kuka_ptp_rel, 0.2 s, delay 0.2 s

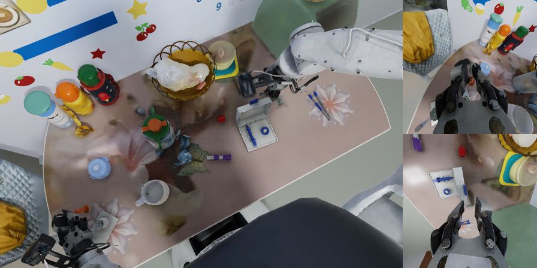R joints 66 -39 -89 -103 -15 -35 21, 395 -370 180, 16 20 -97, 94 -34 8, 25. L joints 85 -16 -40 -130 -16 46 50, 386 334 183, 94 18 -30, 26 -93 26, 5. Camera 213 -20 914, 22 -14 -97, -54 -84 0

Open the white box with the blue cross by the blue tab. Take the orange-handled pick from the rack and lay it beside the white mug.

R: PTP_REL {A1 1.16, A2 0.00, A3 -0.66, A4 -0.63, A5 0.80, A6 0.59, A7 0.68}
R: GRIP(24.3)
L: PTP_REL {A1 -2.23, A2 -3.59, A3 -3.43, A4 1.10, A5 -6.77, A6 0.70, A7 -1.67}
L: GRIP(0.0)
